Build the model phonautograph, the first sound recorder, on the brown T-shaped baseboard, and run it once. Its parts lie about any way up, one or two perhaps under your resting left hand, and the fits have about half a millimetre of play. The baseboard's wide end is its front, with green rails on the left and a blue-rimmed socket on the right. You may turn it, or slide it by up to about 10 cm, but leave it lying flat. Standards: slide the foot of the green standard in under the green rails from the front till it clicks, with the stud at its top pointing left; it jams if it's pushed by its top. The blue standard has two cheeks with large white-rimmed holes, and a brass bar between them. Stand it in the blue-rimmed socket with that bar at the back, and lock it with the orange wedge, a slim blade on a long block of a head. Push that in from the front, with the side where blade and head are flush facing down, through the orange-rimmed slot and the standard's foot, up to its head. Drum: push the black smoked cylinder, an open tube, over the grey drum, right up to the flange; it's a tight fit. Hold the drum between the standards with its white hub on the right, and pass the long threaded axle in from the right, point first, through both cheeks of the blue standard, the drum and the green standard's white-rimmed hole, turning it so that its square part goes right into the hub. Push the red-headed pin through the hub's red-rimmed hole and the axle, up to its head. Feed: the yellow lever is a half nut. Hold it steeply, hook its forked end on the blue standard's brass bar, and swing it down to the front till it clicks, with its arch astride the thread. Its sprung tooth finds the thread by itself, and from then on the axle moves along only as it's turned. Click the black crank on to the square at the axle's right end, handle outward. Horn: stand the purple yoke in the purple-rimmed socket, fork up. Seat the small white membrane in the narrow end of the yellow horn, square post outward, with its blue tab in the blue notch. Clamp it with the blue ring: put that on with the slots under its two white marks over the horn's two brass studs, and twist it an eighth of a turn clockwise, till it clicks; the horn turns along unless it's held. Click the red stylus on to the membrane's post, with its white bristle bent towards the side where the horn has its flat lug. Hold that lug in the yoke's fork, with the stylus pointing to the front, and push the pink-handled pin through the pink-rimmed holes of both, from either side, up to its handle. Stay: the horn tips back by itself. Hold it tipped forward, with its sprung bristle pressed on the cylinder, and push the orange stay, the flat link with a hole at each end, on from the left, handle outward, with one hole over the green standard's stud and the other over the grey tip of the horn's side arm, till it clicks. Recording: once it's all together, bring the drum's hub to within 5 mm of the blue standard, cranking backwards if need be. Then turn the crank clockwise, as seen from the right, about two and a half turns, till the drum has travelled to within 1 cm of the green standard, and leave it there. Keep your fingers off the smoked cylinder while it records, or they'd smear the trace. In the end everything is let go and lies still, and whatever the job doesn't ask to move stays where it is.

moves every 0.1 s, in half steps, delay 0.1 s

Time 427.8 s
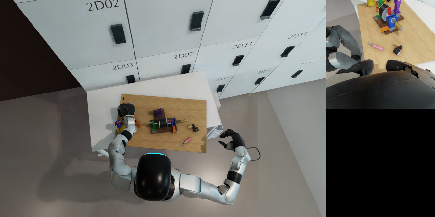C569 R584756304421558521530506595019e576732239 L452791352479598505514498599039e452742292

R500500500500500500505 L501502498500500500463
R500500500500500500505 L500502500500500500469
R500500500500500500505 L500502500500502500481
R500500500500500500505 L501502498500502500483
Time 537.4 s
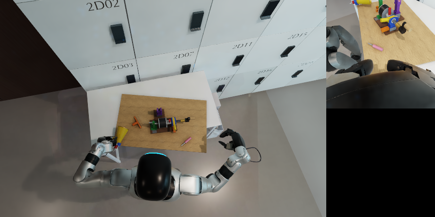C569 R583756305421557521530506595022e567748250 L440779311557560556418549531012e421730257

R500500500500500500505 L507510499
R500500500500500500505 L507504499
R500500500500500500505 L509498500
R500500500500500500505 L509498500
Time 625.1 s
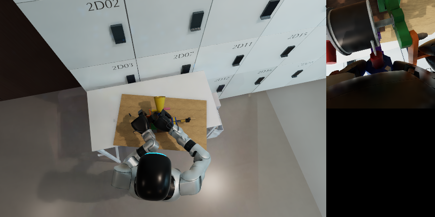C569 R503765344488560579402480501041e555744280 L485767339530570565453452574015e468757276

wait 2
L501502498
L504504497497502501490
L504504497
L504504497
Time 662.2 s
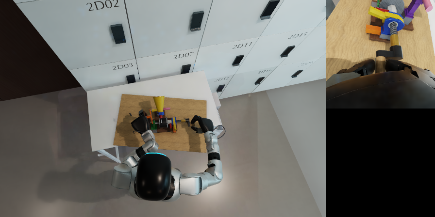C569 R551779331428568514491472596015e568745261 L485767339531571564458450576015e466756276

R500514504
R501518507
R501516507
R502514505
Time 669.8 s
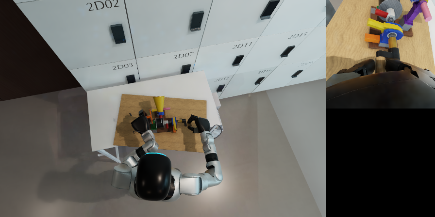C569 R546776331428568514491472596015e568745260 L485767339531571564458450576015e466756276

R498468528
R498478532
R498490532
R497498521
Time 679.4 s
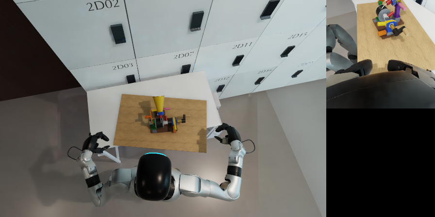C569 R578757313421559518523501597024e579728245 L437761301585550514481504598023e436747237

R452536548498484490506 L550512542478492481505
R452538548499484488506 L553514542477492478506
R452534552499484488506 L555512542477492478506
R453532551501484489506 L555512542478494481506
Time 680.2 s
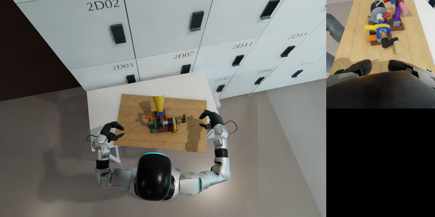C569 R560764333424565506504496600025e573736264 L455763318595528513478531592024e437752256

R458526544501484489505 L559518547476492477506
R466520537503486490505 L553516542478492481505
R468516533504488491505 L555516542478492481505
R472514526504488493505 L556514545477494482505
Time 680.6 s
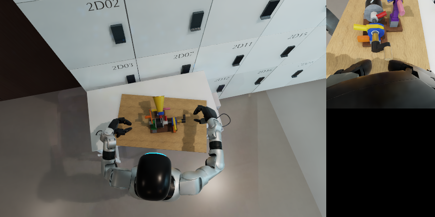C569 R554768340427568501496494600025e569737273 L464764325598516514480546586025e442753267

R470510525503488495505 L554510544480496481505
R480504517503492495505 L545512535482496487505
R487502509502494496505 L540510528486498488505
R489498504502496496505 L536506527488498492505
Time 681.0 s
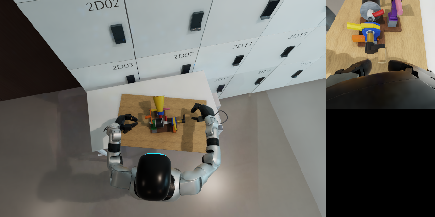C569 R551770343428569499493494600025e566737277 L472766332598506517482558580025e448753275

R488496505502496496505 L531502522492500494505
R488494505502494496505 L526500515495502496505
R489496504502494496505 L521498512497502496505
R492498503501496498505 L522496515499502497505
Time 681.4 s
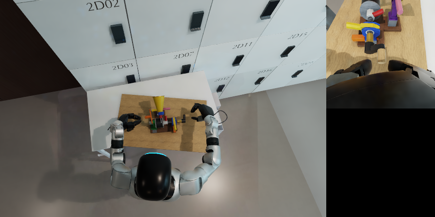C569 R551770344429570499492493599025e566737277 L475767335598502519484563576025e451753279

R493498501500498500505 L523494516499502497505
R495498502500498500505 L523496516497502496505
R497498501500498500505 L523494516497502496505
R497500501500500500505 L521494512499502497505
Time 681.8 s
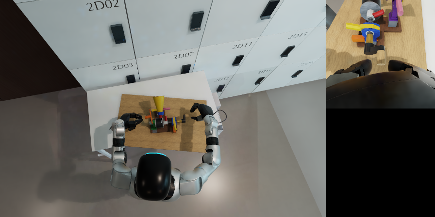C569 R550769344429570498491493599025e565737277 L477768337598500520485566574025e453752281

R500500500500500500505 L518494509502502501505
R500500500500500500505 L514492507504504502505
R500500500500500500505 L513492506504504502505
R500500500500500500505 L513490506504504502505
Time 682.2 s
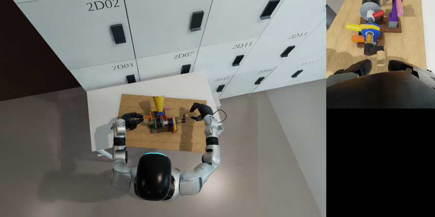C569 R550769344429571498491493599025e565737277 L478768338598498521485567573025e454752281

R500500500500500500505 L513490506504504502505
R500500500500500500505 L510494503503504504505
R500500500500500500505 L506498501501502503505
R500500500500500500505 L504498502501502503505
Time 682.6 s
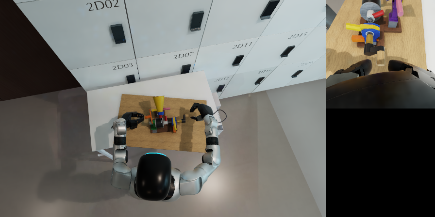C569 R550769344429571498491493599025e565737277 L479767338598498520486566573025e454752282

R500500500500500500505 L501498503502500501505
R500500500500500500505 L502498501500500500505
R500500500500500500505 L500500500500500500505
R500500500500500500505 L498500499500500500505
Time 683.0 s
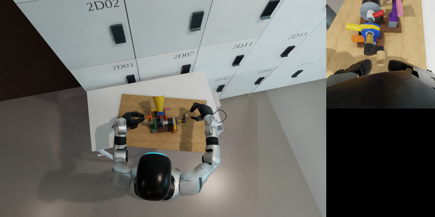C569 R550769344429571498491493599025e565737277 L480767338598499519486566574025e454752282

R500500500500500500505 L510500503500500500505
R500500500500500500505 L520498505500500500505
R500500500500500500505 L524498505500500500505
R500500500500500500505 L514502503498500499505
R500500500500500500505 L513502502497500501505
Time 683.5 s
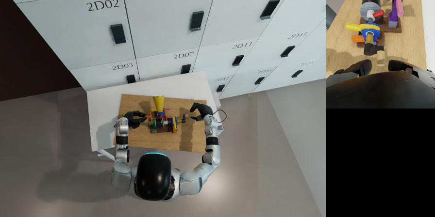C569 R550769344429571498491493599025e565737277 L483766339598498519486566574025e456752283

R500500500500500500505 L514502503499500502505
R500500500500500500505 L519502503499500502505
R500500500500500500505 L519502503498500499505
R500500500500500500505 L516500503498500499505
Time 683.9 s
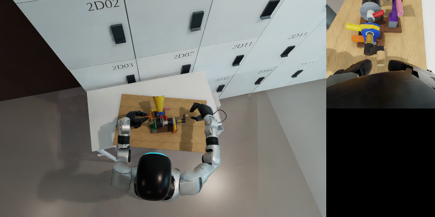C569 R550769344429571498491493599025e565737277 L485767339598499519486566574025e458752284

R500500500500500500505 L510502503498500499505
R500500500500500500505 L504502500499500502505
R500500500500500500505 L502502501499500502505
R500500500500500500505 L503500499500500500505
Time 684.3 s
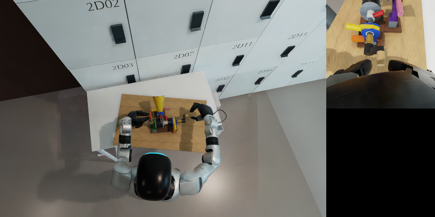C569 R550769344429571498491493599025e565737277 L487767340598499520486566574025e459752284

R500500500500500500505 L503500499500500500505
R500500500500500500505 L503500499500502500505
R500500500500500500505 L500502500498500499505
R500500500500500500505 L501502498498500499505
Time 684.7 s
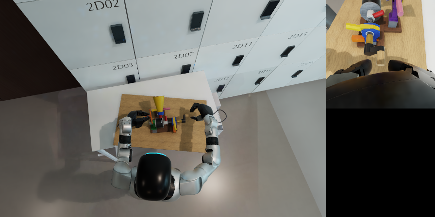C569 R550769344429571498491493599025e565737277 L487767340598499520486566574025e459752284

R500500500500500500505 L502500501500500500505
R500500500500500500505 L503498499500500500505
R500500500500500500505 L500500500500500500505
R500500500500500500505 L500500500500500500474
R500500500500500500505 L500500500500500500474
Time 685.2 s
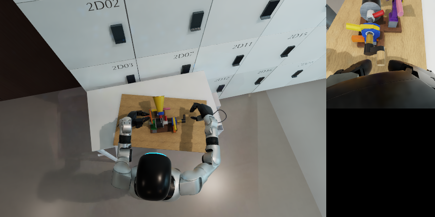C569 R550769344429571498491493599025e565737277 L487767340598499520486567573022e459752284

R500500500500500500505 L500500500500500500484
R500500500500500500505 L500500500500500500490
R500500500500500500505 L500500500500500500490
R500500500500500500505 L500500500500500500490
R500500500500500500505
R500500500500500500505
R500500500500500500505
R500500500500500500505
R500500500500500500505 L503500499499504502490
R500500500500500500505 L504500500501508503490
R500500500500500500505 L506500501500512504490
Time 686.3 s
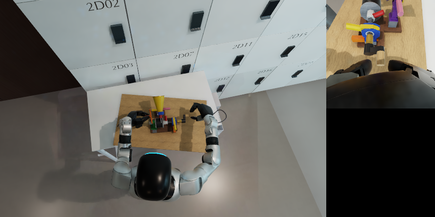C569 R550769344429571498491493599025e565737277 L487767340598500519486566573014e459751284

R500500500500500500505 L507500499500512504490
R500500500500500500505 L507500499498512504490
R500500500500500500505 L508500497498510504490
R500500500500500500505 L505502498499508502490
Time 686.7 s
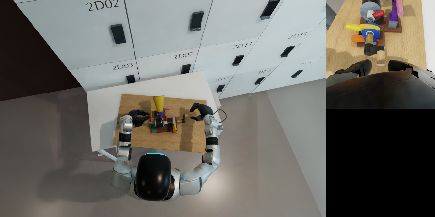C569 R550769344429571498491493599025e565737277 L488766340599503513489566574014e458750286

R500500500500500500505 L505502498
R500500500500500500505 L504502497
R500500500500500500505 L504502497
R500500500500500500505 L504502497
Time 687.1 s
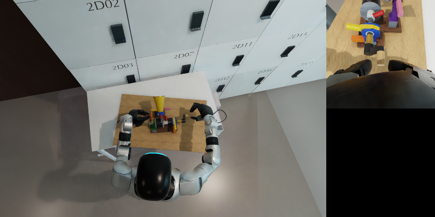C569 R550769344429571498491493599025e565737277 L488766340599504510490565575014e458749287

R500500500500500500505 L504502497
R500500500500500500505 L504502497
R500500500500500500505 L504502497
R500500500500500500505 L504502497
R500500500500500500505
R500500500500500500505
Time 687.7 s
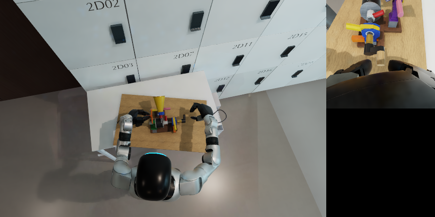C569 R550769344429571498491493599026e565737277 L488766340599503510490566575014e458749287

R500500500500500500505
R491508500500500500505
R485516499500500500505
R484520501498500499505
R489516499498500499505
R492514498498502499505
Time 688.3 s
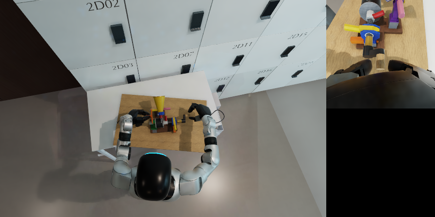C569 R547771344429570497490494599026e564738278 L488766340599503510490566575014e458749287

R493512501498502499505
R489514499498500499505
R489516499498500499505
R491514500498502499505
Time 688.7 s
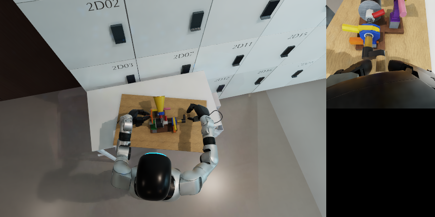C569 R545773344429570497490494599026e563739278 L488766340599503510490566575014e458749287

R494512499498502499505
R498508499498502499505
R501506498500500500505
R501506498500500500505
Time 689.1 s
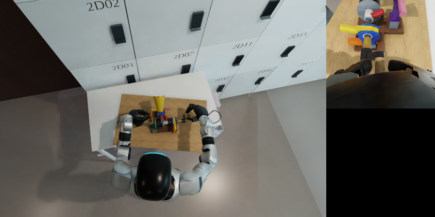C569 R544774344429570497491495599026e563739278 L488766340599503510490566575014e458749287

R501504498500500500505
R500504500498500499505
R500504500498500499505
R500502500500500500505
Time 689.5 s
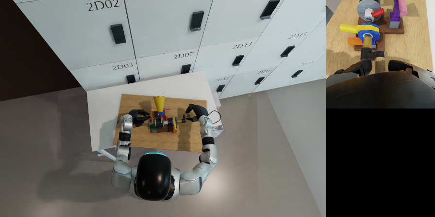C569 R544775344429570497491495599026e562739278 L488766340599503510490566575014e458749287

R500498500501500498505
R500498500501500498505
R500500500500500500505
R503502499500500500505
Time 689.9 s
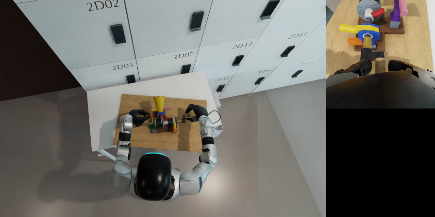C569 R544775344429571497490495599026e562739278 L488766340599503510490566575014e458749287

R503500499500500500505
R500498500500500500473
R500500500500500500473
R500500500500502500482
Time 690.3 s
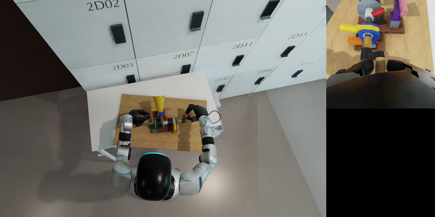C569 R544775344429571497490495599018e562739278 L488766340599503510490566575014e458749287

R502500501500500500488
R500500500500500500488
R500500500500500500488
hold
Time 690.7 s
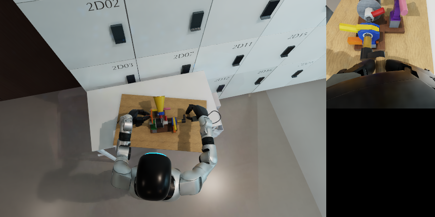C569 R544775344429571497491495599015e562740278 L488766340599503510490566575014e458749287

hold
hold
hold
R502490492
R503478484
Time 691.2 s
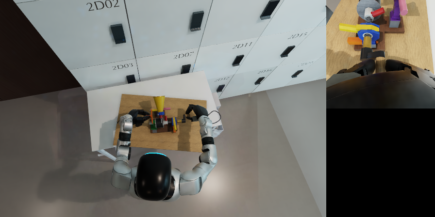C569 R544775344429571497491495599015e563740278 L488766340599503510490566575014e458749287

R502476474
R505480467
R505490462
R503496462
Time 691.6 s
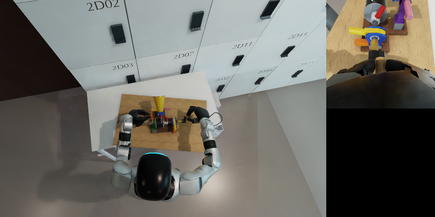C569 R545771340430572497490494599015e566740273 L488766340599504510490565575014e458749287

R505508462
R504516464
R506526470
R505530476
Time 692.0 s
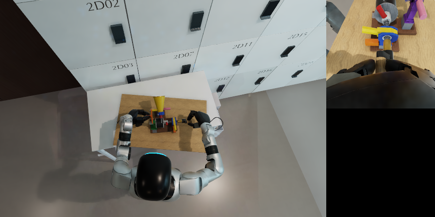C569 R546773333430571496490495599015e569741267 L488766340599504510490565575014e458749287

R503534484
R504534493
R504540502
R504542506
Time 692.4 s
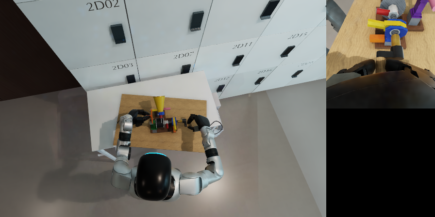C569 R546778330429570497490495599015e569743265 L488766340599504510490565575014e458749287

R504538515
R503534521
R504528529
R502522532
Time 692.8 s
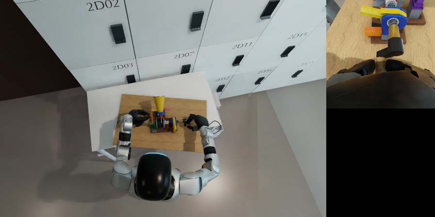C569 R546784333429570497490495599015e565744269 L488766340599504510490565575014e458749287

R502512537
R502506537
R501498534
R500492531
